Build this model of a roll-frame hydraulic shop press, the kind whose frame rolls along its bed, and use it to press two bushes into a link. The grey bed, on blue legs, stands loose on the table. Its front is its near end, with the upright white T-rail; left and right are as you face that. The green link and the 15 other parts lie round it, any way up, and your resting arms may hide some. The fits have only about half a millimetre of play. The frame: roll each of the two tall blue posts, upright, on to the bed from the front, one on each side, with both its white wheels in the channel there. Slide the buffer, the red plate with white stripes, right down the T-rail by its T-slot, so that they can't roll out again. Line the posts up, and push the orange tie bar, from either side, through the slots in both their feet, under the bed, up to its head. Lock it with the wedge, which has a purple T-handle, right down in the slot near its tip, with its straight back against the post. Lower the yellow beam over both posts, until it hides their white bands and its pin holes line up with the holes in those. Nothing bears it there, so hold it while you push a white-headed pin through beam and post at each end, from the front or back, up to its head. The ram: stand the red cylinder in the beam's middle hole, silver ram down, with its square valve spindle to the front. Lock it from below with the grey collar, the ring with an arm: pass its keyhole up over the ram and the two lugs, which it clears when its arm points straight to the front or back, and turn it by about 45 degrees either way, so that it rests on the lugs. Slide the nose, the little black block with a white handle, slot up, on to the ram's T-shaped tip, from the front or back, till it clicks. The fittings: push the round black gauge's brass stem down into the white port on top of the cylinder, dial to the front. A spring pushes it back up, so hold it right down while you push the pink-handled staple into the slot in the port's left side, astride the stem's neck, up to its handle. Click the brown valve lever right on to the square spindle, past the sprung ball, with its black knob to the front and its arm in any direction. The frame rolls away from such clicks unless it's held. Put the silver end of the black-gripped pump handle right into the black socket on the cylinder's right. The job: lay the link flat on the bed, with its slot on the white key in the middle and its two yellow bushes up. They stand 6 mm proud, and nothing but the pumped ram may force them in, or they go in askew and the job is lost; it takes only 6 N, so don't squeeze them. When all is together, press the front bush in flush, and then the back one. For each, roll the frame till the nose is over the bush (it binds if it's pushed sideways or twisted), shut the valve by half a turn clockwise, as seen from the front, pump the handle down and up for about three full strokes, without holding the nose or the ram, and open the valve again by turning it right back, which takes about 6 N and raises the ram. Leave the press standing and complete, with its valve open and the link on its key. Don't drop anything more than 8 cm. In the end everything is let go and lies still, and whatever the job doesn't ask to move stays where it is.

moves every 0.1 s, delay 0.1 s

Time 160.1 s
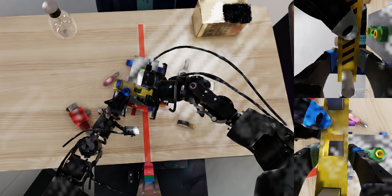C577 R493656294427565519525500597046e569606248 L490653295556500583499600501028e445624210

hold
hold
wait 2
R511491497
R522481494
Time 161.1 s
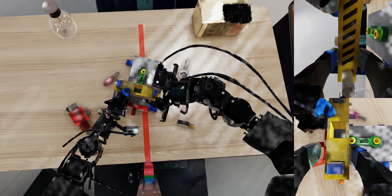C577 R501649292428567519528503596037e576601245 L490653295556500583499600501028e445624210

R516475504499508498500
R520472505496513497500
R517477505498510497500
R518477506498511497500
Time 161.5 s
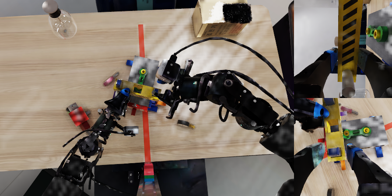C577 R508640293433570525541507591031e582596243 L490653295556500583499600501028e445624210

R523476505495515496500
R518479506498511497500
R519482506498511497500
R524483505495515496500
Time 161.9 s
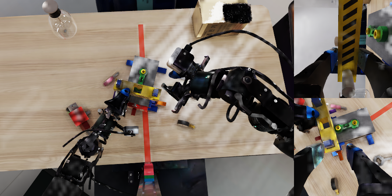C577 R515632295441575531556510582031e585592241 L490653295556500583499600501028e445624210

R530484507495519495500
R529487507495519496500
R529495506494518496500e502501494
R529499506494518495500e500504495
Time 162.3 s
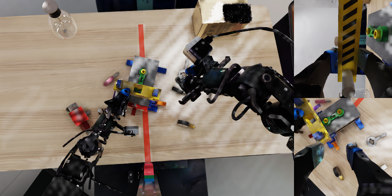C577 R527628298457582538577512562031e588589239 L490653295556500583499600501028e445624210

R528508504493519496500
R528513504492518496500
R530519504492519495500
R531524505493520495500
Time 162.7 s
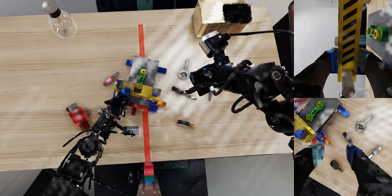C577 R535630300470587539590512543031e588590238 L490653295556500583499600501028e445624210

R527529503493517496500e495513498
R525532502493516496500e493516499
R517525501494512498500
R516526500494511498500
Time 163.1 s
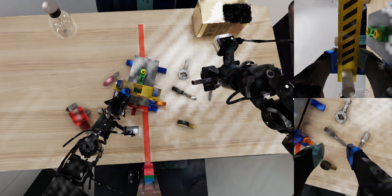C577 R547642302486592536598508518031e586594238 L490653295556500583499600501028e445624210

R517530502495512498500
R519533502495513497500
R517535500494512497500
R516535501495512498500
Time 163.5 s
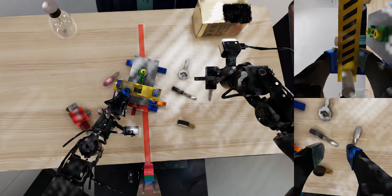C577 R553652304494594533600505503031e584597239 L490653295556500583499600501028e445624210

R516535501495511498500
R512526500496508498500
R509522500497506498500e489513502
R507519501498505499500e489513502
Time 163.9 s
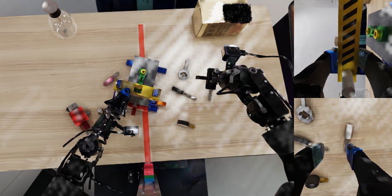C577 R559664305502596528599501490031e580602240 L490653295556500583499600501028e445624210

R505519499497505500500
R505515499498504499500
R505512501499504499500
R504510501499503500500
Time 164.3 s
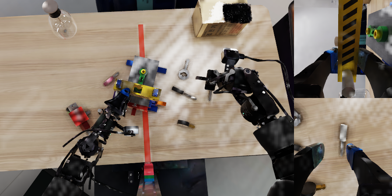C577 R561670305504597525599500483031e577605241 L490653295556500583499600501028e445624210

R504508501
R503507501500502499500
R503507501499503499500
R502507501
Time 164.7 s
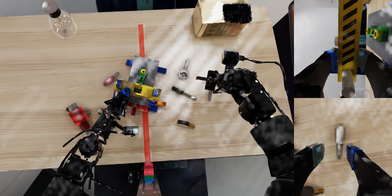C577 R562673305505597524598499481031e575606242 L490653295556500583499600501028e445624210

R503505501
R501501502
hold
hold
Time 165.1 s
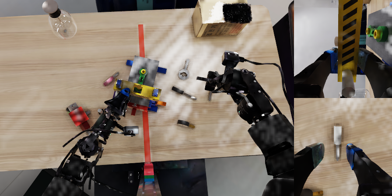C577 R563675305506597523598499480031e574606242 L490653295556500583499600501028e445624210

R500499502
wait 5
R501509503
R502517506500501500500
R501517505
R500514504
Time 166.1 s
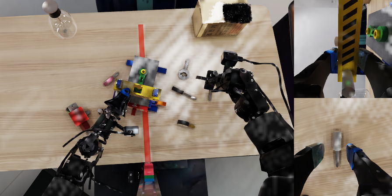C577 R563678307506597523598499479031e572607244 L490653295556500583499600501028e445624210

R501511503
R501510502
R501507501
R500507501
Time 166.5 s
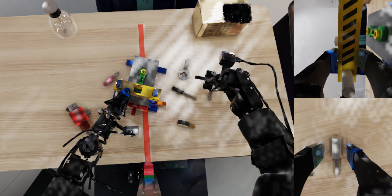C577 R564682308506597523598499478031e568608246 L490653295556500583499600501028e445624210

R500507501
R500508501
R500508502
R500505501
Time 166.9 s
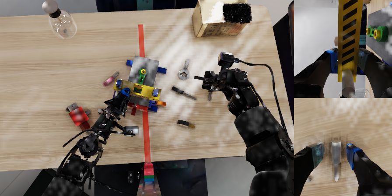C577 R564685309506597523598499478031e566609248 L490653295556500583499600501028e445624210

hold
hold
R500501499499500500469
R500501499499500500469
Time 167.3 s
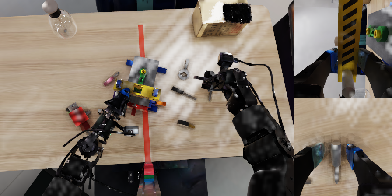C577 R564686309506597523598499478025e564609248 L490653295556500583499600501028e445624210

R501501498499500499483
R501501498500500499488
R501500499500500500488
R501501498499501500488
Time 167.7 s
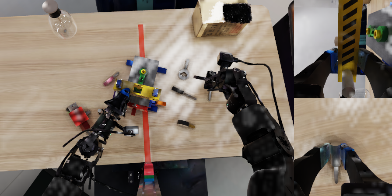C577 R564686309506597523598499478014e565609248 L490653295556500583499600501028e445624210

R501501498
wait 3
R494486501501500503490
R488472503502500506490
R477470508504500511490
R470475512505500514490
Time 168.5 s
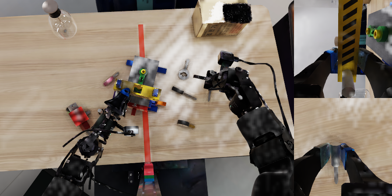C577 R561680309502597523597504478013e568608246 L490653295556500583499600501028e445624210

R472483508504500512490
R472484508504500513490
R469482509504501515490
R473483509504500513490
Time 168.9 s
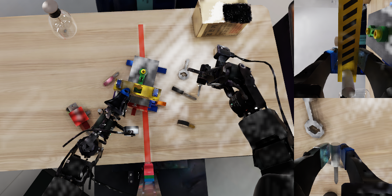C577 R549674312484595528595522477013e569608245 L490653295556500583499600501028e445624210

R471482509505500513490
R467482509505500515490e489510497
R469483509504500513490e487511498
R467483509504500514490
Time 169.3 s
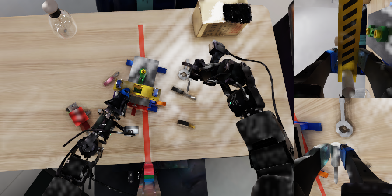C577 R539667314468589532589540477013e567610244 L490653295556500583499600501028e445624210

R466481509505500515490
R469482508504500514490
R472484508504500512490
R474484508504500512490e482509500
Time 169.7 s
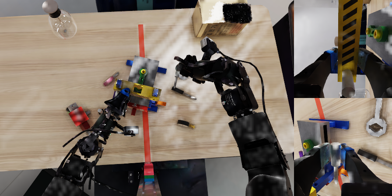C577 R527662316453581535580556478013e563613244 L490653295556500583499600501028e445624210

R475484508504500511490e481510500
R478487506503500510490
R486491504503499506490
R490493501502500504490
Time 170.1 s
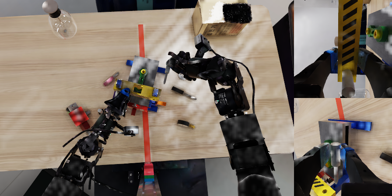C577 R519657318443573538572566480013e558616243 L490653295556500583499600501028e445624210

R490493500502500504490
R489493499502500505490
R491493500502500504490e489506496
R494495500e489505498
